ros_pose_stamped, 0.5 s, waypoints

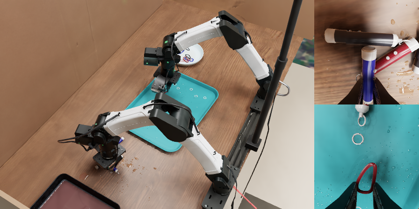R 394 -73 38, 4 0 -100, 100 5 4, 20. L 385 367 27, -2 -1 -100, -23 -97 1, 12. Camera -74 849 1120, 32 -57 -76, -87 -49 0
right_pose: {position: {x: 0.3944, y: -0.0729, z: 0.0381}, orientation: {x: 0.689, y: 0.725, z: 0.012, w: 0.015}}
right_gripper: {position: 0.0200}
left_pose: {position: {x: 0.3846, y: 0.3666, z: 0.0269}, orientation: {x: 0.993, y: -0.117, z: -0.008, w: 0.004}}
left_gripper: {position: 0.0119}

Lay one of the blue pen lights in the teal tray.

right_pose: {position: {x: 0.3836, y: -0.0695, z: 0.0176}, orientation: {x: 0.684, y: 0.730, z: -0.009, w: 0.003}}
right_gripper: {position: 0.0135}
left_pose: {position: {x: 0.3844, y: 0.3665, z: 0.0270}, orientation: {x: 0.993, y: -0.117, z: -0.008, w: 0.004}}
left_gripper: {position: 0.0058}
